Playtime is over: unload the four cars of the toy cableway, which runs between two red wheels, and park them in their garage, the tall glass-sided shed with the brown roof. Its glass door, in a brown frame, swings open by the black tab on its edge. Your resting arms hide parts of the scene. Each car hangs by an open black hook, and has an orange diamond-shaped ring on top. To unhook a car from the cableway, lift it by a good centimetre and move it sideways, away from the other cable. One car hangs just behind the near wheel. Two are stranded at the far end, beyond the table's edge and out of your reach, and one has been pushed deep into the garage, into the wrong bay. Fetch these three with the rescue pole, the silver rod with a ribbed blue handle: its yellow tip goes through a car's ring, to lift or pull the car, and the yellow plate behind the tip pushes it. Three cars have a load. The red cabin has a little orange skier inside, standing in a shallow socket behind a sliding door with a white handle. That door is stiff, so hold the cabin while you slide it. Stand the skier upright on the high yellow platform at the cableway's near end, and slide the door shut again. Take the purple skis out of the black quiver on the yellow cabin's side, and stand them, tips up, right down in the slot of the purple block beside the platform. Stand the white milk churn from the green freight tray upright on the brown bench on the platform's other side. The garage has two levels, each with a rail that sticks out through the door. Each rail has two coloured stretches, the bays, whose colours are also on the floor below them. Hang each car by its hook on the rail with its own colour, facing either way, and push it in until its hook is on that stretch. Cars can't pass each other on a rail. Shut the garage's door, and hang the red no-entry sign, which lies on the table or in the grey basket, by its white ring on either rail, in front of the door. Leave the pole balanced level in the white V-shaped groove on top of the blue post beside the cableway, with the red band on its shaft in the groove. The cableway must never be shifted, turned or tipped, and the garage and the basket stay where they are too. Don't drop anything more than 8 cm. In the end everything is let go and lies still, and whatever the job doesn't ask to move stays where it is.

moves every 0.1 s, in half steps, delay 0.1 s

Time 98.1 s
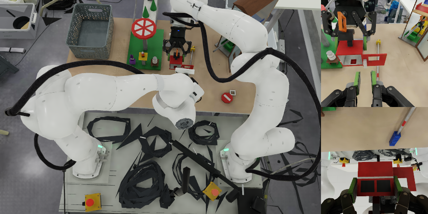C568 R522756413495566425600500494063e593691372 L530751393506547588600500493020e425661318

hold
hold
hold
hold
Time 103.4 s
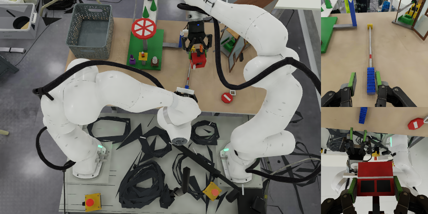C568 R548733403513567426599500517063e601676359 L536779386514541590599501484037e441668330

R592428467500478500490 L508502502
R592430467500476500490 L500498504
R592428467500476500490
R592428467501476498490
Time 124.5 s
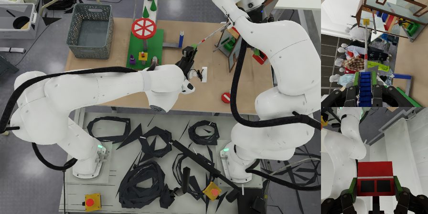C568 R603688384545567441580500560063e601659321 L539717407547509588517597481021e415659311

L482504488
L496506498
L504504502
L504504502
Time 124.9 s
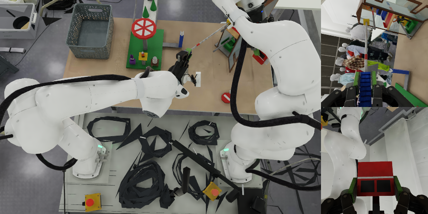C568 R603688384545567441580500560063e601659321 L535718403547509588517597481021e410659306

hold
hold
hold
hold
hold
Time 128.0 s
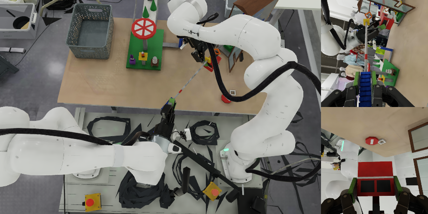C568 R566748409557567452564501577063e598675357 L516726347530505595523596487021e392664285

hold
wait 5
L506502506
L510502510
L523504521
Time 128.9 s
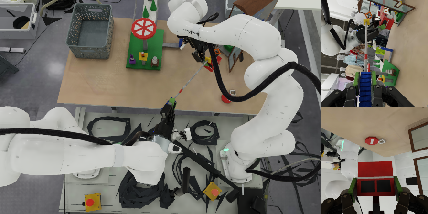C568 R566748409557567452564501577063e598674356 L517726348530505595523596487021e393664285

L531504528
L533504531
L531504528
L525500522
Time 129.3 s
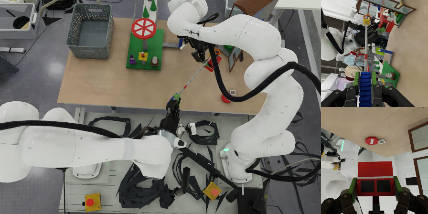C568 R566748409557567452564501577063e598674356 L522727354529506595523596487021e400662288

L521498520
L515494515
L512494511
L507492504
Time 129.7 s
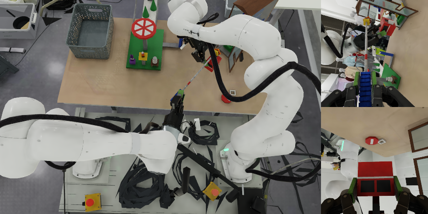C568 R566748409557567452564501577063e598674356 L526727358530505595524596487021e404661291

L504494502
L501496498
hold
hold
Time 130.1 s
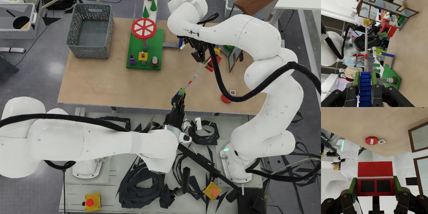C568 R566748409557567452564501577063e598674356 L527726358530505595524596487021e404661291

hold
R500500500500500500520
R500500500500500500520
R500500500500500500520
R500500500500500500512
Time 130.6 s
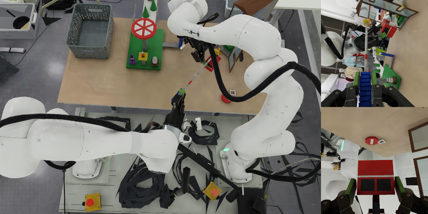C568 R566748409557567452564501577074e598674356 L527726358530505595523596487021e404661291

hold
hold
hold
hold
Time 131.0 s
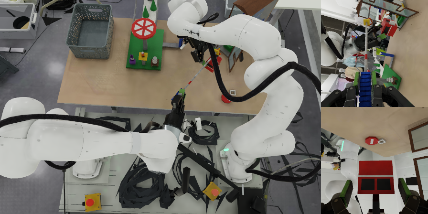C568 R566748409557567452564501577082e598674356 L527726358530505595523596487021e404661291

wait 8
R494492506
R487484511
R472466523
R465456531
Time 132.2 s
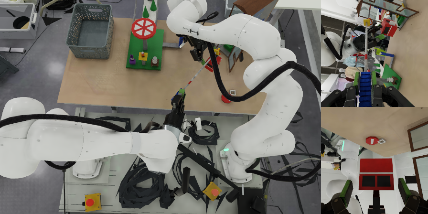C568 R565745411557567452564501577082e597675357 L527726358530505595523596487021e404661291

R464440526502494501460
R470428514504488502460
R481406490508474506460
R489392474510464510468
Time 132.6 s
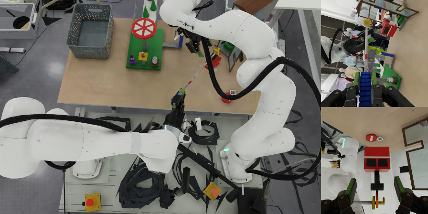C568 R557733414558569457558501581065e592678358 L527726358530505595523596487021e404661291

R496384464512460511477
R499388463512460511486
R505402469509460509495
R514410469506460506500
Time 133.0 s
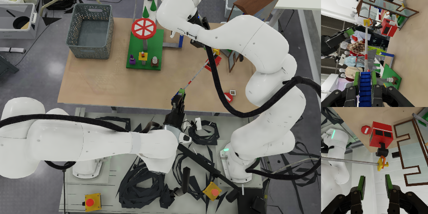C568 R555709407561577481533498594037e593667341 L527726358530505595523596487021e404661291

R534428470501462498500 L497498510
R545444474495464493500 L496494520
R567472481490466485500 L490488540501502498490
R577484482486466479500 L489484551501506498490
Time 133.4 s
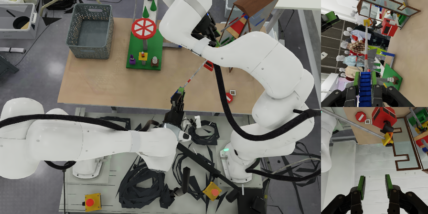C568 R562694401565576497506500600037e595660320 L526725360529505596524596488021e403662290

R590494484486466479500 L480478568500510500490
R589498486488468484500 L475472577499514502490
R586496491490468497500e524508391 L471466584499516502490
R578498494490468506500e535512401 L472468583497518501490
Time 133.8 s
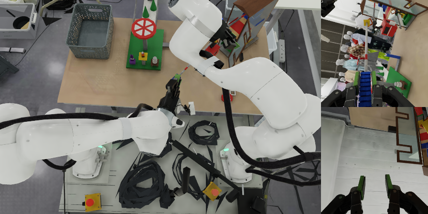C568 R579692397573568506482510598037e596660298 L521720375535505593523596486021e397663286

R569496498494468520500 L478474567499518502490
R567496502495470527500 L480478555499516502490
R563494502496470534500 L488484532499512502490
R560494502494470537500 L492486523499508502490
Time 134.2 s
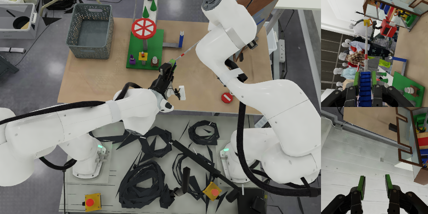C568 R594691397559578518459510591037e603663280 L516714388545506589520597483021e392664285

R556494505495470538500 L497492510
R556492505495472536500 L500498504
R539494503496478525500
R526496502498486517500
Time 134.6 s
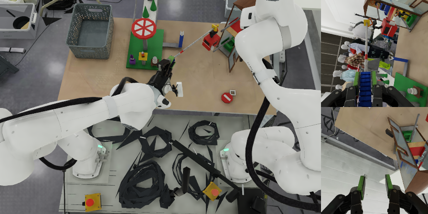C568 R606689398532592524440500580037e612666272 L515713390547507588519597483021e391664285

R508500502499494506500
hold
hold
hold
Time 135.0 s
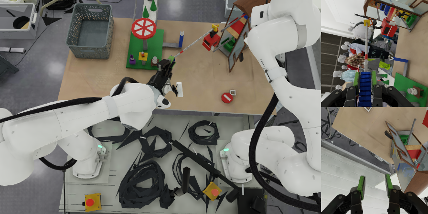C568 R608689398526593525436497577037e615667271 L516713390547506588519597483021e391664285

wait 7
L505500503
L509500505
L515500510
L518500514
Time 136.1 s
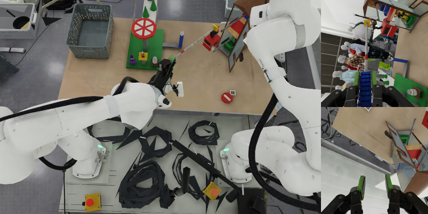C568 R608689398526593525437497577037e614667271 L517713390547507588519597482021e392664287

L525500520
L530500525
L535502528
L538504527501500498490
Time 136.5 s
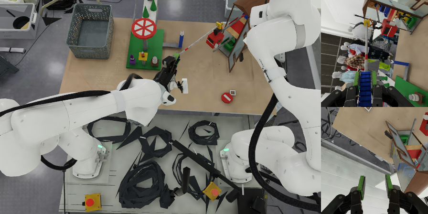C568 R608689398526593525437497577037e614667271 L522713395547507588519597482021e397661292

L537506524
L535506523
L530508520
L528508519
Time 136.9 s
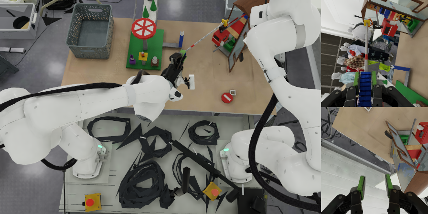C568 R608689398526593525437497577037e614667271 L529715400547506588520596482021e405659299

L526510516
L525510518
L526508519499502502490
L531506523
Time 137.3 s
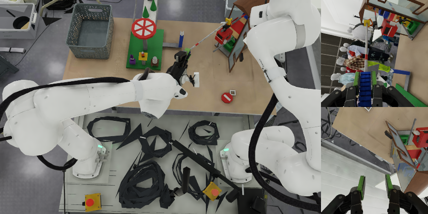C568 R608689398526593525437497577037e614667271 L534717403547506588519597482021e410659306

L536502530
L541502533498500504490
L546502538
L549498540
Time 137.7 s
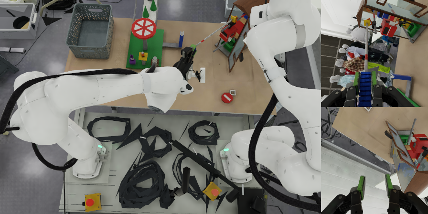C568 R608689398526593525437497577037e614667271 L541718409548508587518597482021e416659313

L553496542
L556496543498500504490
L551496541
L544496537
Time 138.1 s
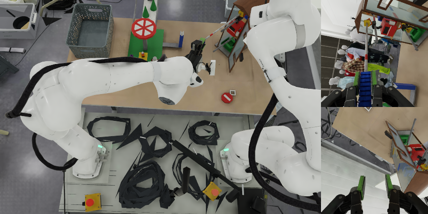C568 R608689398526593525437497577037e614667271 L552717418548509587517597481021e424661323

L533498527
L530496520
L522498514
L515498510
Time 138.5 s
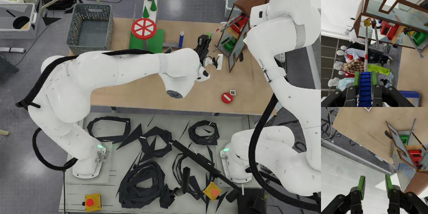C568 R608689398526593525437497577037e614667271 L559716424548509587517597481021e428663330

L504500502
L496500495
L487502486
L478502482
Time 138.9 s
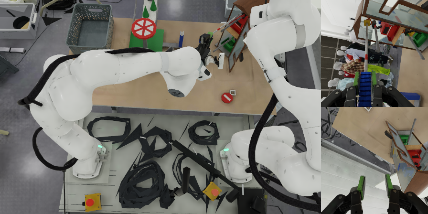C568 R608689398526593525437497577037e614667271 L560717424548509587516597481021e429664331

L472500476
L470500475
L451504460499500497490
L433506446
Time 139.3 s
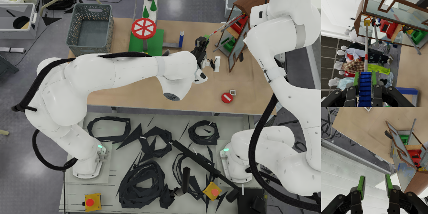C568 R608689398526593525437497577037e614667271 L554717420548509587517597481021e425662325

L416504433501498498490
L414502427
L432506444501498498490
L451506460
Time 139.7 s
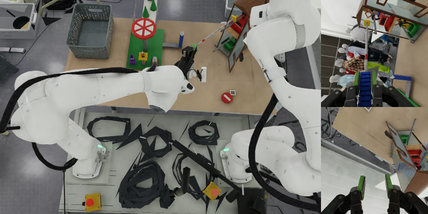C568 R608689398526593525437497577037e614667271 L539717407548508588518597482021e415659312

L480504487
L492502498
hold
hold
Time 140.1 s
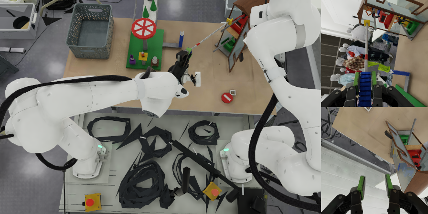C568 R608689398526593525437497577037e614667271 L535718404548507588519597482021e411659306

hold
hold
hold
hold
hold
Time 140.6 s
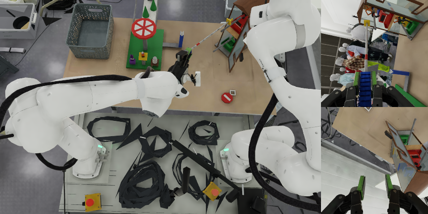C568 R608689398526593525437497577037e615667271 L535718404547507588519597482021e411659307

hold
R497520505500494500500 L495504518499494497490
R494540511500486500500 L489506537497486496490
R489584521502474501500 L483518575497472494490
R487610525503466504500 L482526597494464490490
R486628527503462504500 L488540604492458489490
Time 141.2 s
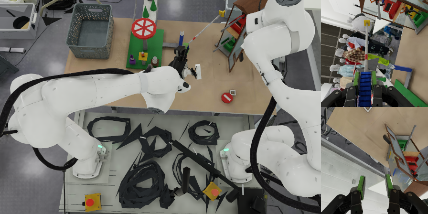C568 R606700401523593527427498568037e617668270 L531720415535508593525595483021e415659312

R487626529502462501500 L499550597492458489490
R486620531502462501500 L507558585494456490490
R486620531502464501500 L513570582494456490490
R490590524501472503500 L518574577494458490490
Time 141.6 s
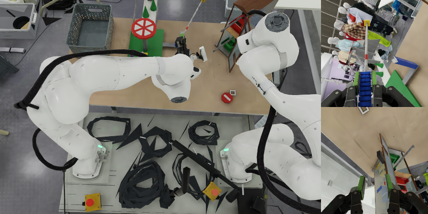C568 R603725407515593533411498546037e623669268 L529731434505512599538592487021e430664331

R491562518502482501500 L519572576493458487490
R495520509502492501500 L515572565495464488490
R499508502 L514572555496468491490
L508568532498482495490
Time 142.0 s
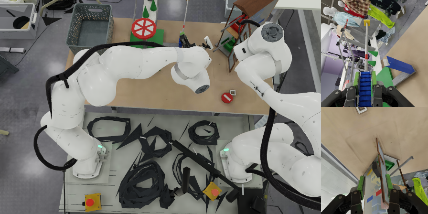C568 R602736410511593535407497536037e625669270 L532747449479517596548588495021e446678348

L506562514499490497490
L504542502
L502528501
L504512502
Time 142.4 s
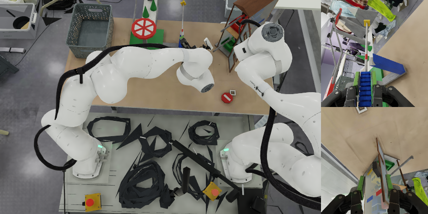C568 R602736410511593535407497536037e625669270 L532758452472520594550587497021e452687354

hold
hold
hold
hold
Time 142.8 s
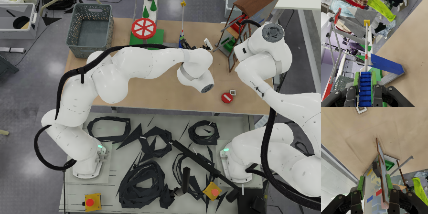C568 R602736410510593535407497536037e625669270 L533759452472519594550586497021e453687354

hold
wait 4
L498502499
L498504499
L498510499
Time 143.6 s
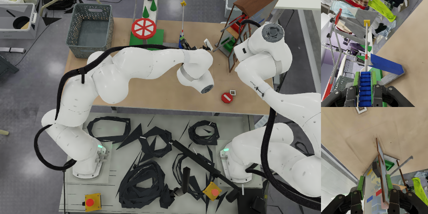C568 R602736410510593535407497535037e625669270 L533760452472519594550587497021e453688354

L500512500
L500516500
L500514500
L500510500
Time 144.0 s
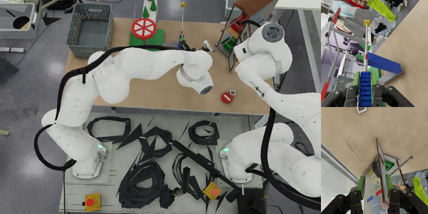C568 R602736410510593535407497536037e625669270 L532762452473519594550587497021e454688354

L500506500
L500502500500500500522
L500500500500500500522
L500500500500500500522
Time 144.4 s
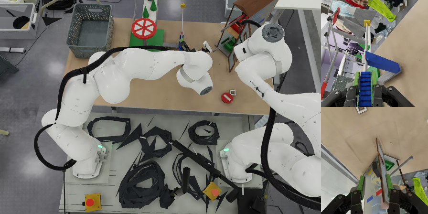C568 R602736410510593535407497536037e625669270 L532763452473518594550587498025e454689354

L500502500500500500514
L500502500500500500505
hold
hold
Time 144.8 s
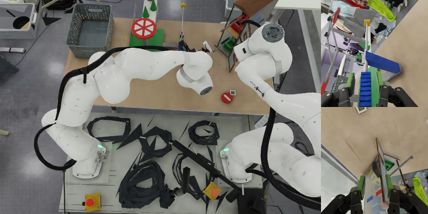C568 R602736410510593535407497536037e625669270 L532763452473518594550587498042e454689354

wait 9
L503498486
L507494474
R501510503 L511490449
R501520507 L514484435
R503540515 L506476424
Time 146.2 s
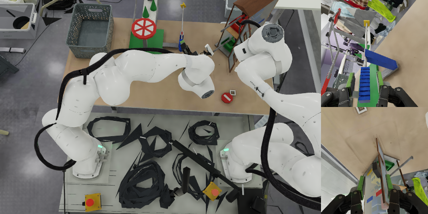C568 R602737410510593535407497535037e625669271 L535762446473518595550587498042e455688352

R504554522 L497468421
R500552525500504500500 L465460420
R493540521502508501500 L446456419
R471520516507524499500 L414474427
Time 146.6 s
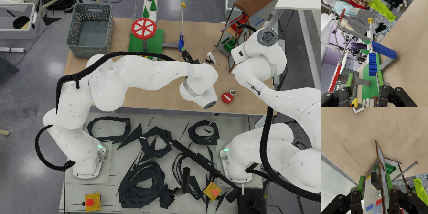C568 R602747414510593535407496537037e623666276 L533755430473518595550587498042e452680344

R452510513510536498500 L400490438497502501500
R438504519511544497500 L382510449497504501500
R438502528510548498500 L380510450
R441500539511550497488 L377510446500504500500
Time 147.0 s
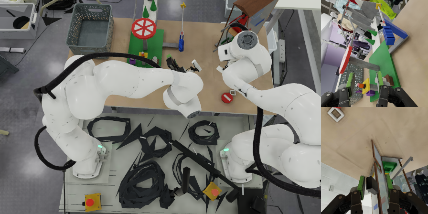C568 R592749416520591537421492560037e615663281 L512754418474518595549587497042e438668333

R442498542512548495488 L381510446
R450498548512548495491 L380512448498504499500
R453500554512548495500 L382510449498504499500
R458500562509548496500 L410506461
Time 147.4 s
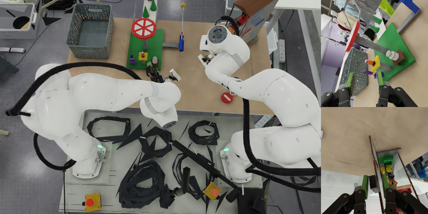C568 R581749424535587536446487583025e605659296 L488756407476519595549587495042e423660318

R462500563508548498500 L435504472
R471498568507548499500 L477504488
R477498569504548500500 L491504495
R487500572504548502500
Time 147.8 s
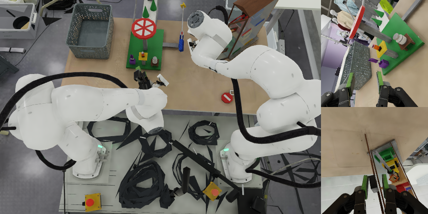C568 R574749437546584527479481596025e600659318 L478757403477519596550587495042e414659309

R493500573505548503500
R501500571505548503500
R505500568504548505500
R514500568503550506500
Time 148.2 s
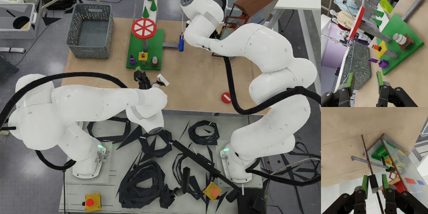C568 R574749451552585513514476596025e599666341 L478757403477519596550587495042e414659309

R521500568504550505500
R526500557503546504500
R526500550503542504500
R521500536503530504500
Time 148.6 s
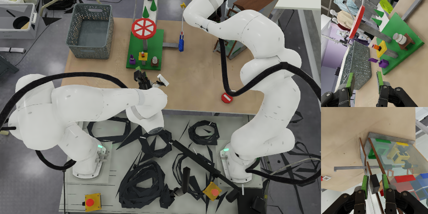C568 R580749464552586499547473584025e597676358 L477757402477519595550587495042e414659309

R516500525501520503500
R510502515501512503500
R510502510499508502500
R507504508
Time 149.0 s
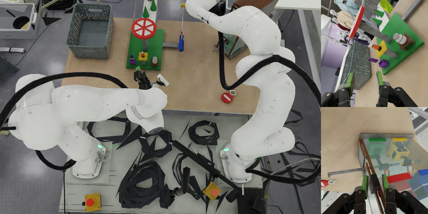C568 R583748469550586494558472576025e597681364 L477757402477519595549587495042e414659309

R504504505499504502500
R504504505
R504504505
R504504505
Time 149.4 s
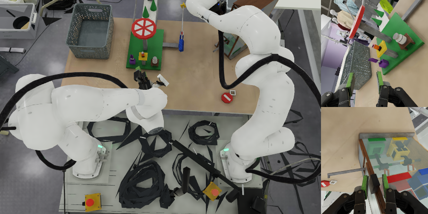C568 R584748469550586493560472575025e597682365 L477757402477519595549587495042e414659309

R504504505
R500502504
R496498503
R486484501
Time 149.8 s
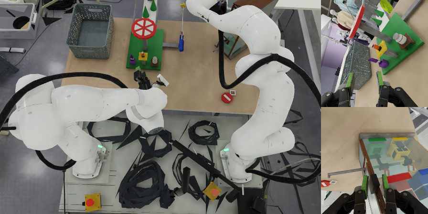C568 R584748469549587492560472575025e596682365 L477757402477519595549587495042e414659309

R477470501
R467452498
R462446498
R470456502
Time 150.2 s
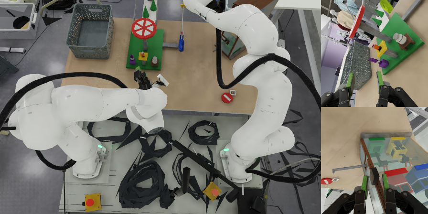C568 R579741469549587493560472575025e594684366 L477757402477519595549587495042e414659309

R479468500
R491488500
R496496498
R497502496
